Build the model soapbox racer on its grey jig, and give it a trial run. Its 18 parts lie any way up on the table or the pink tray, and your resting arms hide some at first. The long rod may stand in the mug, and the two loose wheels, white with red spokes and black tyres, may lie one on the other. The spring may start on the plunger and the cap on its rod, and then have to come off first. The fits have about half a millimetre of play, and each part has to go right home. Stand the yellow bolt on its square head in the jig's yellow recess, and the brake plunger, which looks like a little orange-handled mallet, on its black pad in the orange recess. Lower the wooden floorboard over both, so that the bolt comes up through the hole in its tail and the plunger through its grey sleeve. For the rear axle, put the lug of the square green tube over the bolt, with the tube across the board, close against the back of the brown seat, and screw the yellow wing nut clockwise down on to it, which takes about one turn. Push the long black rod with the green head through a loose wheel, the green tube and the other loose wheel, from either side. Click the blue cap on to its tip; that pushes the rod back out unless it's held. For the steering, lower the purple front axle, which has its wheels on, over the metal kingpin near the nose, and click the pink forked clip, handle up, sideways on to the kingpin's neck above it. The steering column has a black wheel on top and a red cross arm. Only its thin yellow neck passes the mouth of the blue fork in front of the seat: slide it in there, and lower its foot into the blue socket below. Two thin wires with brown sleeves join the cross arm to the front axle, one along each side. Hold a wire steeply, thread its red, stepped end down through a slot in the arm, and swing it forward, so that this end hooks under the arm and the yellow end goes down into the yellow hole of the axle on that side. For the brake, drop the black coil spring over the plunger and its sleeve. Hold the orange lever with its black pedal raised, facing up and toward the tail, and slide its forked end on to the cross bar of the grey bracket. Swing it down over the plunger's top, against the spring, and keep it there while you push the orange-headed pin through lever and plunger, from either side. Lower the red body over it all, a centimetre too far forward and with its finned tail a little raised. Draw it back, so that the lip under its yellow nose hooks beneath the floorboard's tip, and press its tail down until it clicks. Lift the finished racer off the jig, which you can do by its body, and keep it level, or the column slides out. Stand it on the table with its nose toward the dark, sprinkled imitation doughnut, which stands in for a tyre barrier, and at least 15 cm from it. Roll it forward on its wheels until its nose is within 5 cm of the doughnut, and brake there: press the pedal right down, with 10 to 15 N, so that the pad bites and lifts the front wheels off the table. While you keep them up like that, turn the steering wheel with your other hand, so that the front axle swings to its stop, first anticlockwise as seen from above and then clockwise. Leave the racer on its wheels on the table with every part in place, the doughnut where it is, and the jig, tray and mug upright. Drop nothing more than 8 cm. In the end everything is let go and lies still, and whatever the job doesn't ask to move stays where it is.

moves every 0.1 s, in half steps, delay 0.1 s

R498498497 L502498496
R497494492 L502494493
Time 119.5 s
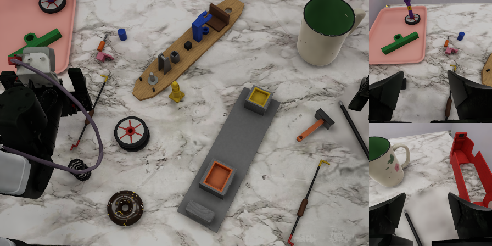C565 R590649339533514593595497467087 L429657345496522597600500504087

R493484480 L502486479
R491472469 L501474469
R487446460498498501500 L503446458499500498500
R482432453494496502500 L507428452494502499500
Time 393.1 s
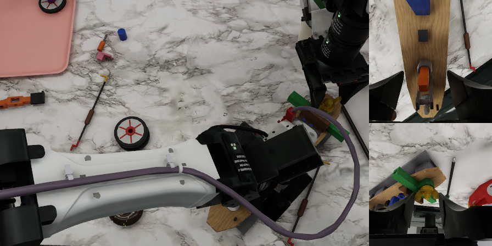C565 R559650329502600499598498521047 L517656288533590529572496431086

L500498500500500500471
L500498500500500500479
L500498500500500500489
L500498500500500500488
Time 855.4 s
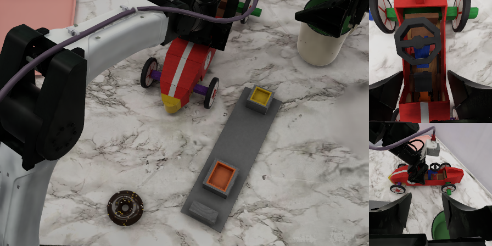C565 R544621367409506541541498591061 L500657373528573562593496462087

L502404496
R494500502 L501416502497496502500
R488504504 L496436501491496504500
R474512515 L486460488482490503500
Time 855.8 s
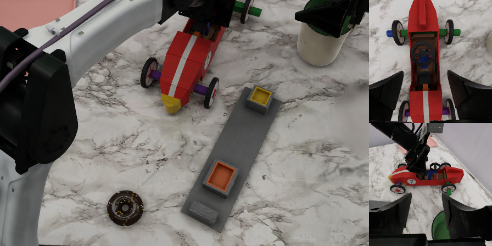C565 R544621367409506541541498591061 L502640376531569566592494462087

R462518526500498500500 L479490478474486502500
R433532543 L463528458460476500500
R415536560503496500500 L453546441451470495500
R399528579510496500500 L441550432443462488500
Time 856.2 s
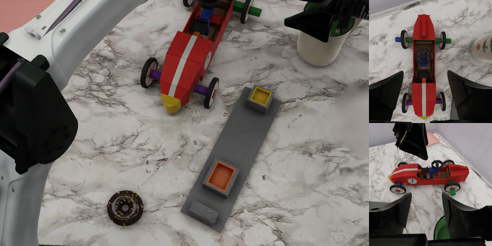C565 R539628368408508539540503592061 L502627375531568566594489467087

R393516591516498501500 L435540427438454481500
R394510592517500500500 L432526421436448475500
R399510589516500501500 L436514415437444470500
R418502577516502501500 L442512413436442465485
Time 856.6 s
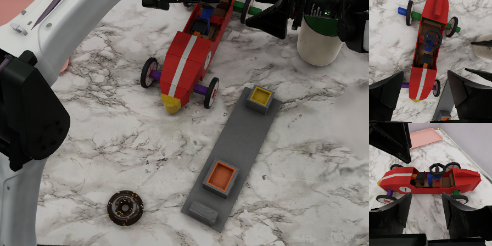C565 R523637378407509535536504593061 L495629368525580555597475491087

R435496567515502504500 L445518411433442465485
R457486550514504502500 L450526410431442465471
R470476540515504504500 L452532411429442466481
R480468530515502504500 L454534409429442466469
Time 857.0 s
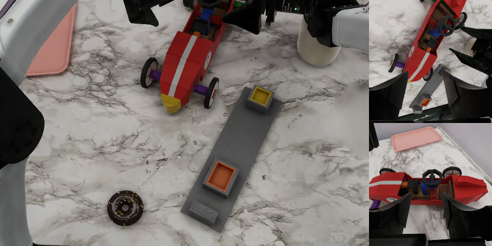C565 R514643385407510535535504593061 L488625361527586542588460525062

R482464523515502504500 L456530408429442463481
R483466520515500504500 L454534409432444463469
R483468518514500502500 L455538411433444465481
R483468518514500502500 L458548414437448467468
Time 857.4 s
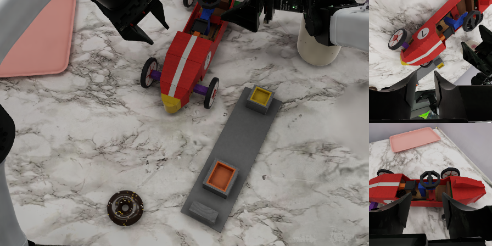C565 R514642386407510536536504593061 L481626353532591527570458558026

R483468518514500502500 L464556419443452468480
R486472515512500503500 L473554431453462471489
R492482509508500501500 L481546444462468476500
R498494504 L492532463473478481500
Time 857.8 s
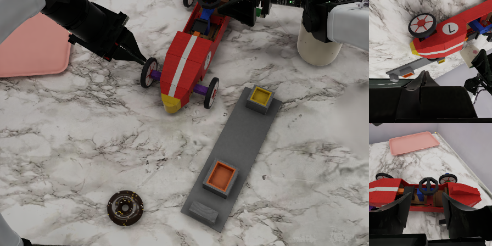C565 R511639388407507536536499593061 L474631344539591514549467581000

L497524470479484486500
L502518476482492489500
L502516476484494492500
L500514477485498494500
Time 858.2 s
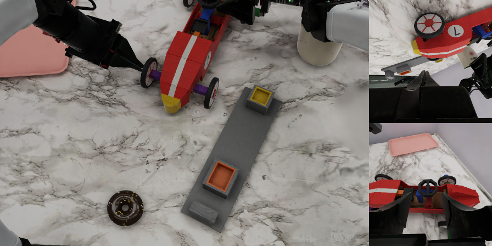C565 R511638388407507536536498593061 L473632343543589513541468586000

L500516477485498496500
L499516476485498496500
L499518476485498496500
L499518476486498498500
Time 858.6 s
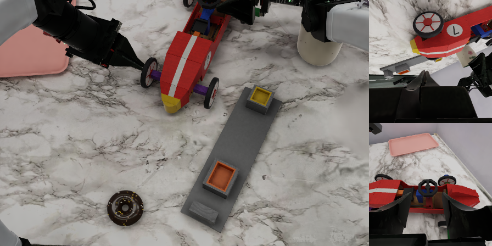C565 R511638388407507536536498593061 L474632343545589513540468586000

L498514481489498498500
L500506487493500500500
L498504491
L498502494
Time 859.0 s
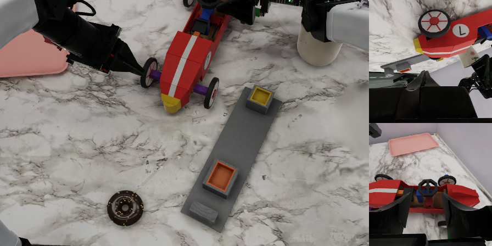C565 R511638388407507536536498593061 L473634341545589509539471588000

L499502496
hold
hold
hold
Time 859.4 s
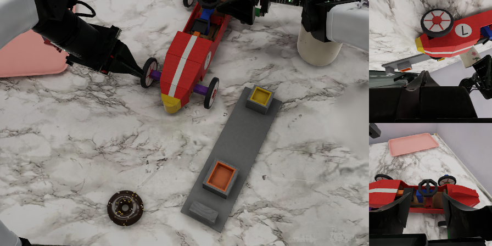C565 R511638388407507536536498593061 L473634341545589508539472588000

hold
R496504501
R490506503500498500500
R478512507
R470516510500496500500
R469516506
R467514503
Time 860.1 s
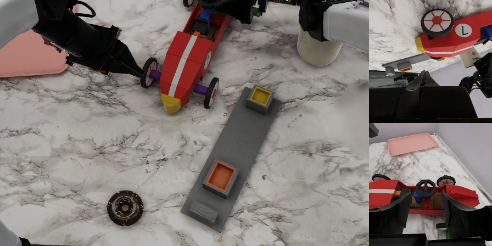C565 R510640390407506536536498593061 L473634340545589508539473588000

R471512502500496500500
R474508505
R475508504
R477510502
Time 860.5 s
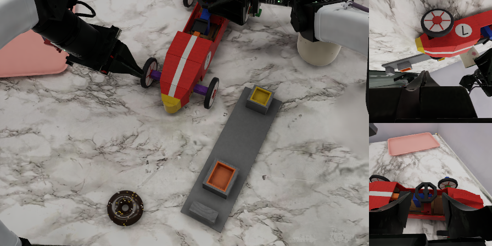C565 R507642391406506534534497594061 L473634340545589508539473588000

R476510501
R478506501
R483506500
R486502501
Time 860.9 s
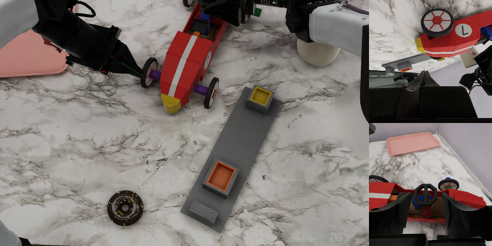C565 R505643391406506534534497594061 L473634340545589508539473588000

R487500500
R489500498
R490502497
R489502496
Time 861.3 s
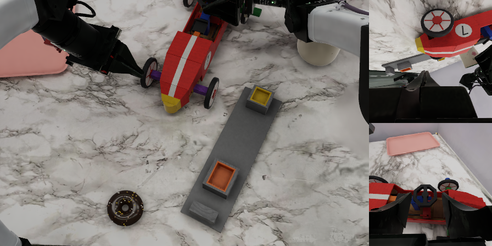C565 R504643392406506534534497594061 L473634340545589508539473588000

R490502497
R492500499
hold
hold
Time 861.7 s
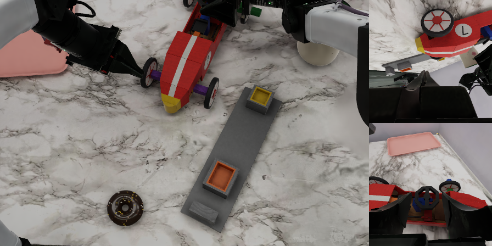C565 R503643391406506533533497594061 L473634340545589508539473588000

hold
hold
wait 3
R503500500498500501472
R503502500500500500472
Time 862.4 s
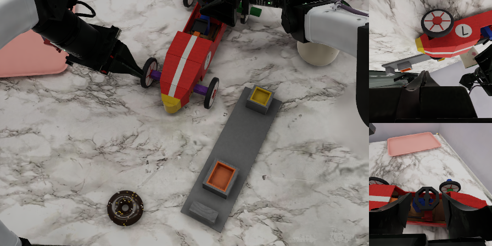C565 R503643391406506533533497594058 L473634341545589508539473588000

R503500500500500500479
R503500500500500500488
R503500500500500500488
R503500500500500500488
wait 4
R502500499500502500490
R500502497500506500490
R500502493501510502490
R500502490501514502490
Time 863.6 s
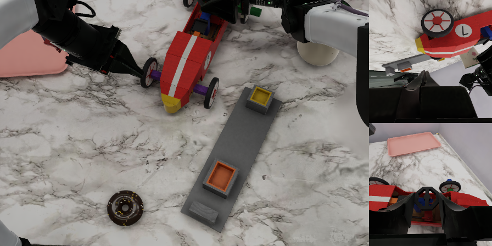C565 R503643391406506534534498594046 L473634341545589508539473588000

R495502476501514502490
R489502466500516500490
R484504452499512498490
R479504443499508498490
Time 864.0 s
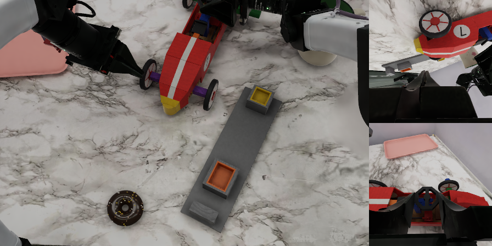C565 R502643389408504540540498592046 L473634341545589508539473588000

R476504435
R474504429
R472504423 L507500500
R472504423 L516500498
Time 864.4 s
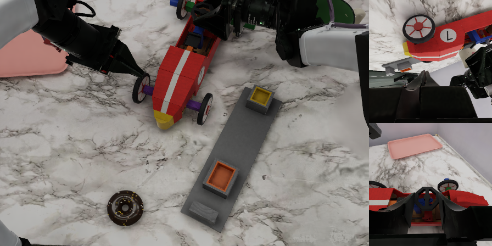C565 R499643381409504541541498591046 L473634341545589508539472588000

R472504423 L532498499
R472504423 L547496499
R472504423 L562500499
R475504426 L562506499
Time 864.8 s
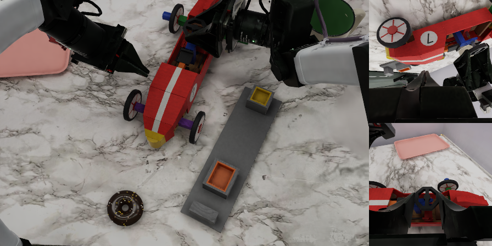C565 R494643371409505541541498591046 L477633341545589509540471587000

R481504442 L546510501
R484504449 L534516502498496501500
R486504455 L526516505
R486504455 L522518503
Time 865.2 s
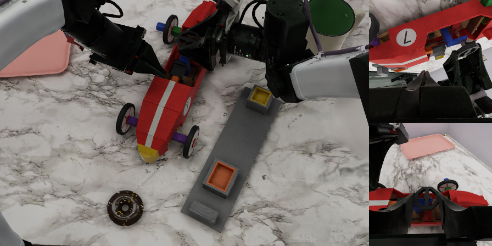C565 R491643364409504541541498591046 L484634340545589508541471587000

R487504460 L518516501
R489504463 L513520500
R491504464 L509524498
R489504463 L506530495
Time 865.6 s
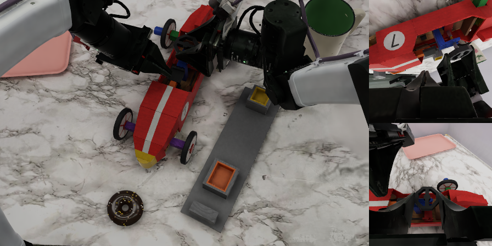C565 R490643362409504542542498591046 L486635341545589510540470586000

R489504463 L504530492496498501500
R491504464 L503532488494498502500
R492504466 L501536484491498502500
R491504469 L501534484491498502500
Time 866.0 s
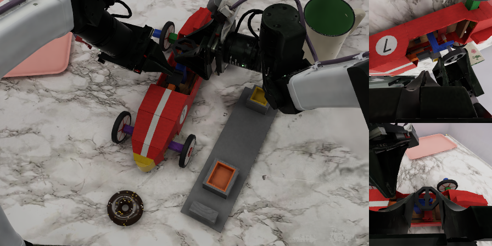C565 R490643360409504542542498591046 L487636342546588511540468586000

R494504472 L501530484491498502500
R495504474 L500526483491498502500
R495504474 L500522483491498502500
R495504474 L501522482491498502500
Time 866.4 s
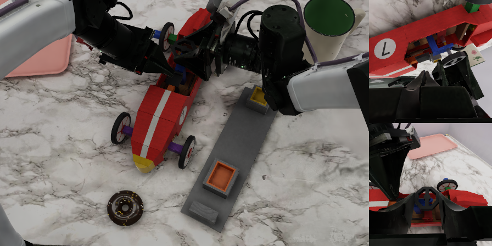C565 R489643359410504543543498590046 L487637343546588511540468586000

R496504478 L501524482491498502500
R500504487 L500520483492498503500
R504504499 L502512489
R505504504 L502504496
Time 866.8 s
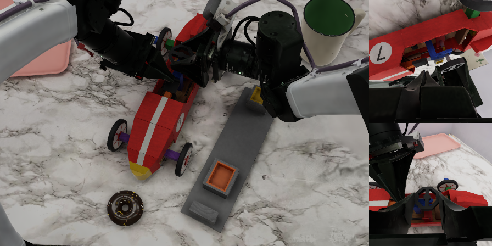C565 R488643356409505541541498591046 L487640341545589509540471587000

R505504504
R505504504
R505504504
R504504502
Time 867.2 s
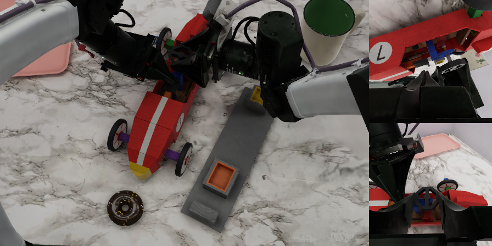C565 R488643356409505541541497591046 L487640341545589509539472588000

R504504502
R503504500
R503504500
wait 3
L500502500
L502506499
L502516499499498498500
L503522498
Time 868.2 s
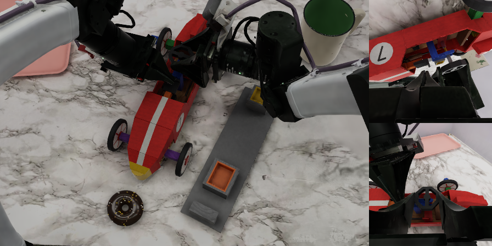C565 R488643356409505541541497591046 L487641340544589509539472588000

L506526501
L505526504
L508524507
L505524506
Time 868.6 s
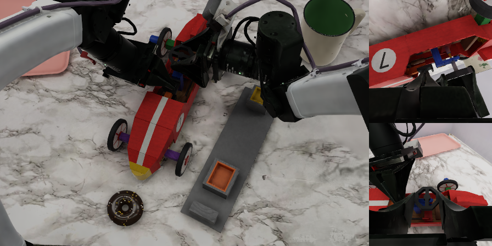C565 R488643356409505541541497591046 L487644340544589508539473588000

R503502500 L505524506
R505500504496500501490 L504526505
R504500505494500502490 L502524503
R505498506491498502490 L501528502
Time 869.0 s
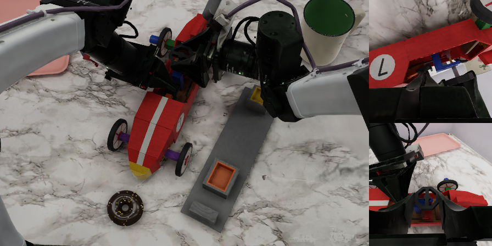C565 R488643356409505541541497591046 L488647340545589509539471588000

R505498506491498502490 L500532500
R503496508490498503490 L497536500
R503496508491498502490 L496540498495498504500
R503498508491498502490 L495542496495498504500
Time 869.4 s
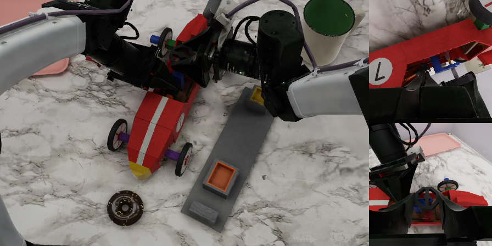C565 R488643356409506541541498591046 L488647341547587510538469587000

R503498508491500502490 L494542495494498505500
R500498507491500502490 L492542496494498505500
R500498507494500502490 L491540494492498506500
R499498506 L491536494493498508500
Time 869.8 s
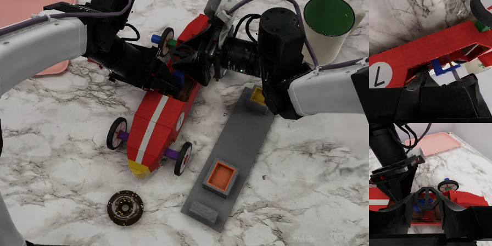C565 R489643356409506541541500591046 L489648341549587510538468587000

L490534493493498508500
L490532493493498508500
L488532494493498508500
L490530493493498508500
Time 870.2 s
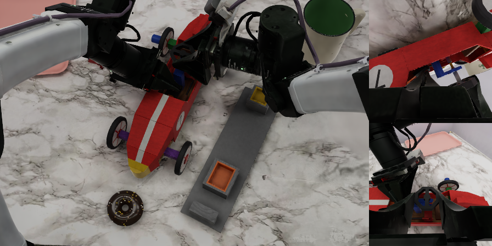C565 R489643357409507541541501591046 L489649341549587510538469587000

L490526493495498506500
L488524494496498508500
L488524494496498508500
L488524494496498508500
L488524494496498508500
L488524494496498508500
L488524494496498508500
L488524494496498508500
L488524494496498508500
L488524494496498508500
L488526494496498508500
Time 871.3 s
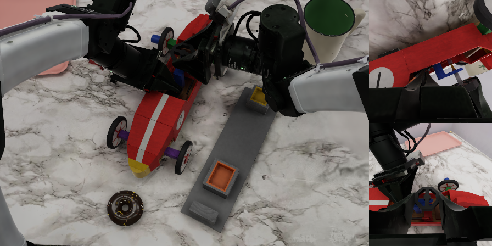C565 R489643357409507541541502591046 L489650341549587510537469587000

L490530493496498508500
L488532494496498508500
L488534494496498508500
L488534494494498509500
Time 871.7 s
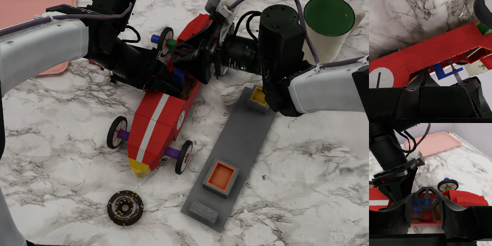C565 R489643357409506541541502591046 L489650341549586510537469587000

L488534494494500509500
L488534494496500511500
L488534494496498511500
L488534494496498511500
L488534494496498511500
L487534492496500511500
L488534494496500511500
L487534492496498511500
L488534494496498511500
L488534494496498511500
L487534492496498511500
L487534492496500511500
R500500500500492500490 L488534494496500511500
R502500499500484500490 L489534496496498511500
R499500496500466500490 L490534497496498511500
R497500492502450499490 L492536499496498511500
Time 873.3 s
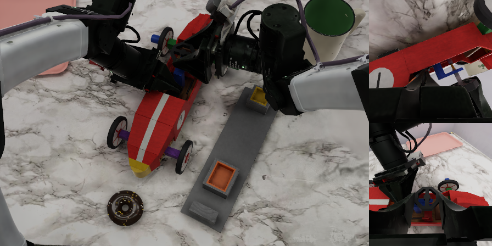C565 R489643357407506537538502593046 L489650341550586510537469587000

R496500491502438499490 L493536500496500511500
R495500486503432498490 L492536499493500510500
R495502484503442498490 L489536496493500510500
R497502482503454498490 L488536491491500512500
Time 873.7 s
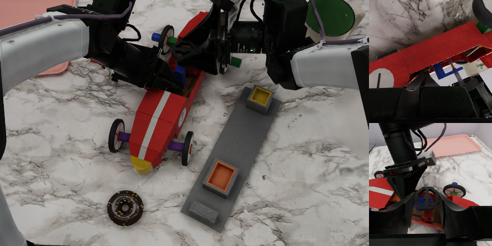C565 R489643358401505511511503599046 L490650342551586511536467587000

R498502484503472500490 L487536490492500513500
R499502486502482499490 L487536490492500513500
R499502488502490499490 L486536488492500513500
R497502490499494498490 L487536490492500513500
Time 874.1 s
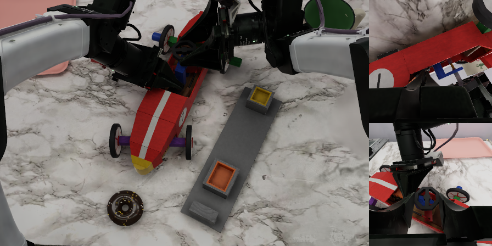C565 R489643357400504498498501600046 L490650342551585511536467587000

R498502491 L487536490492500513500
R498502491 L487536490492500513500
R498500491 L487536490492500513500
R498502491 L487536490492500513500
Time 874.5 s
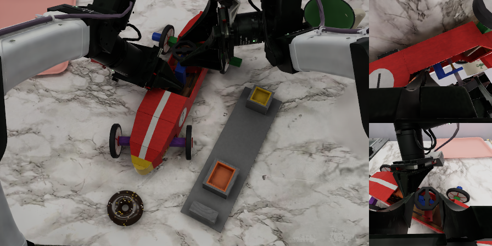C565 R489643357400505498498501600046 L490650342551585511536467587000

R498502491 L487536490492500513500
R498500491 L486536491492500513500
R498500491 L487536490492500513500
R500502493 L487536490492500513500
